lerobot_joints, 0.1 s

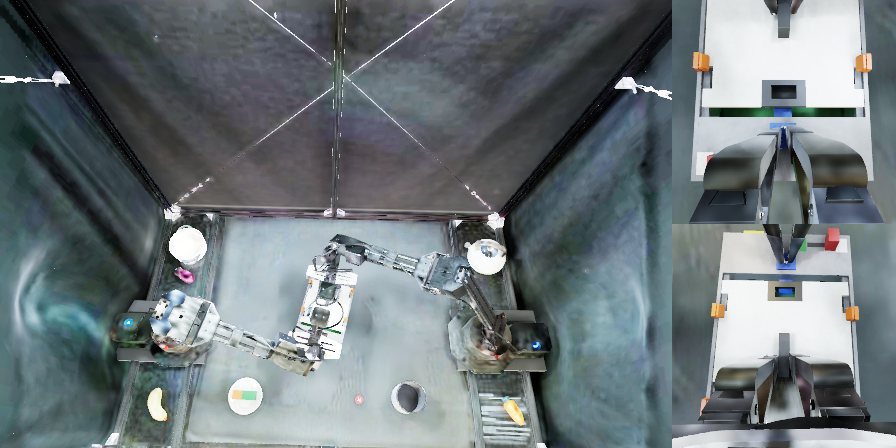R joints -26 35 -17 29 79 -111, 107 13 70, -47 10 -87, 19 98 1, 10. L joints -15 21 9 34 66 -110, -5 38 71, 51 -13 -85, -21 -98 1, 0. Camera -227 6 1251, 45 -1 -89, 2 -100 2
{"right_j1.pos": -25.6, "right_j2.pos": 35.3, "right_j3.pos": -16.9, "right_j4.pos": 29.3, "right_j5.pos": 79.3, "right_j6.pos": -111.0, "right_grip.pos": 16, "left_j1.pos": -14.9, "left_j2.pos": 20.6, "left_j3.pos": 8.7, "left_j4.pos": 34.4, "left_j5.pos": 65.8, "left_j6.pos": -109.7, "left_grip.pos": 0}

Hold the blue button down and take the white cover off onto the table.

{"right_j1.pos": -26.6, "right_j2.pos": 35.8, "right_j3.pos": -17.7, "right_j4.pos": 28.9, "right_j5.pos": 79.6, "right_j6.pos": -110.7, "right_grip.pos": 0, "left_j1.pos": -15.0, "left_j2.pos": 21.0, "left_j3.pos": 8.6, "left_j4.pos": 33.8, "left_j5.pos": 66.1, "left_j6.pos": -109.5, "left_grip.pos": 0}
